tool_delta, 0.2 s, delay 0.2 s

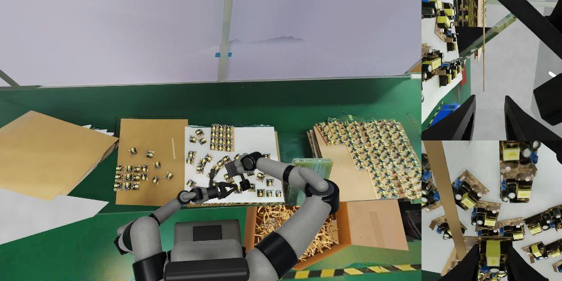R 125 1068 325, -8 97 23, -92 2 -39, 23. L 128 1076 233, 97 -2 23, -2 -100 1, 25. Camera 1163, 1 91 40, 100 -1 0

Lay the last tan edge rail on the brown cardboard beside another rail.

R500492497504499516477 L499497510501500501501
